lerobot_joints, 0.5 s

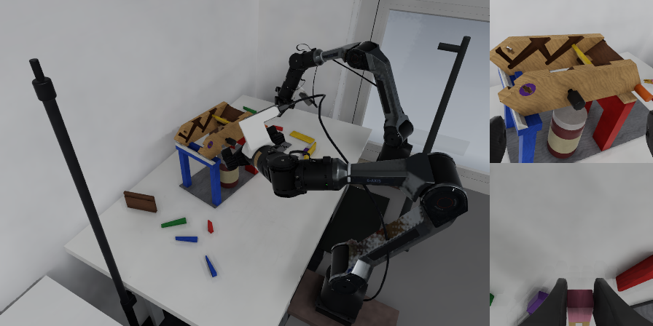R joints -14 123 -91 20 55 108, 459 -346 50, 24 22 -95, -73 68 -3, 15. L joints 15 61 -43 -82 53 81, 309 201 294, 75 -59 -29, -55 -81 21, 88. Camera -27 787 775, 38 -68 -63, -87 -49 0
{"right_j1.pos": -13.5, "right_j2.pos": 122.6, "right_j3.pos": -90.7, "right_j4.pos": 19.8, "right_j5.pos": 54.7, "right_j6.pos": 107.5, "right_grip.pos": 17, "left_j1.pos": 14.7, "left_j2.pos": 61.4, "left_j3.pos": -42.9, "left_j4.pos": -81.7, "left_j5.pos": 52.7, "left_j6.pos": 80.7, "left_grip.pos": 100}

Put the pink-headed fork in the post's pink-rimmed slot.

{"right_j1.pos": -7.8, "right_j2.pos": 120.4, "right_j3.pos": -95.8, "right_j4.pos": 5.7, "right_j5.pos": 55.7, "right_j6.pos": 102.6, "right_grip.pos": 0, "left_j1.pos": 14.7, "left_j2.pos": 61.4, "left_j3.pos": -42.9, "left_j4.pos": -81.7, "left_j5.pos": 52.7, "left_j6.pos": 80.7, "left_grip.pos": 100}
